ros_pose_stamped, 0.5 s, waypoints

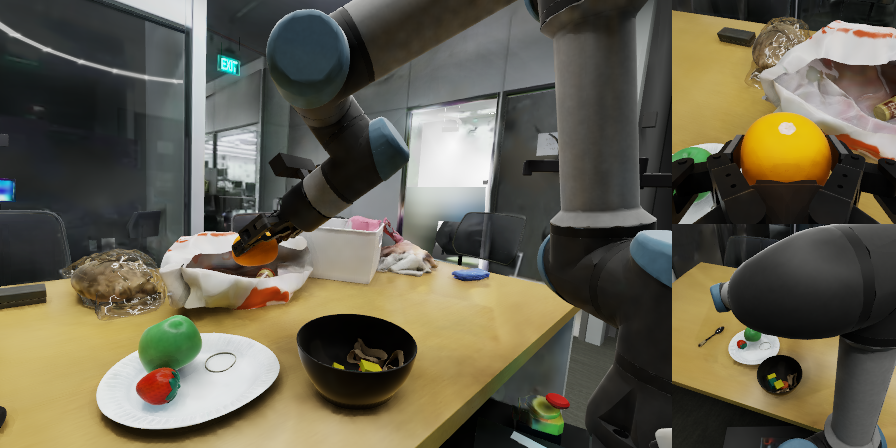R 550 133 170, 78 17 -60, 20 -98 -2, 69. Camera 89 485 281, 62 -77 -11, -77 -63 6
pose: {position: {x: 0.5505, y: 0.1329, z: 0.1705}, orientation: {x: -0.891, y: -0.087, z: -0.443, w: 0.052}}
gripper: {position: 0.0689}

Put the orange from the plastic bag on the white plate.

pose: {position: {x: 0.4711, y: 0.2252, z: 0.0762}, orientation: {x: -0.910, y: -0.162, z: -0.377, w: 0.067}}
gripper: {position: 0.0289}
